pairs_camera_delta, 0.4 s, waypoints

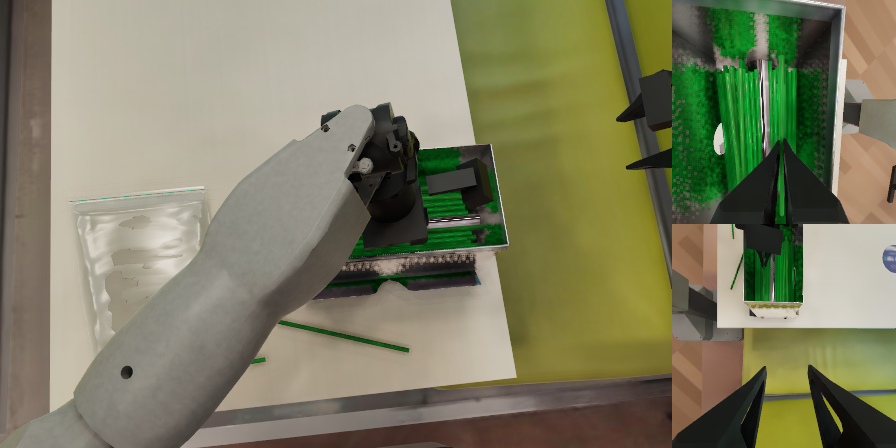R 307 -85 654, -49 20 85, -9 -98 18, 48. L 78 6 748, 25 37 89, 9 91 -40, 4. Camera 844, 5 -27 -96

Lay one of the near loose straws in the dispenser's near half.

R: grip=+2 | L: position x=-2 y=+4 z=+22 rotation rx=-2.4 ry=-0.8 rz=-0.4 grip=-4
